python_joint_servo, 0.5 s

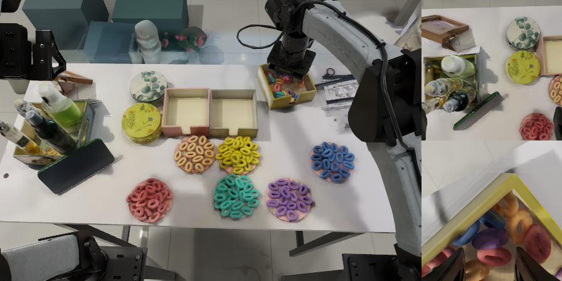R joints 24 151 139 -74 7 49, 485 -121 30, 12 -9 -99, -43 -90 3, 40. L joints 13 76 98 -84 7 12, 273 352 325, 49 -1 -87, -1 -100 0, 98. Camera -23 52 679, 43 4 -90, 3 -100 -2
right.servo_j([0.412, 2.628, 2.424, -1.295, 0.128, 0.854])
right.gripper.move(0.040)
left.servo_j([0.227, 1.329, 1.716, -1.460, 0.119, 0.205])
left.gripper.move(0.098)

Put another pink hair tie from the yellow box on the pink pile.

right.servo_j([0.413, 2.649, 2.429, -1.298, 0.130, 0.871])
right.gripper.move(0.035)
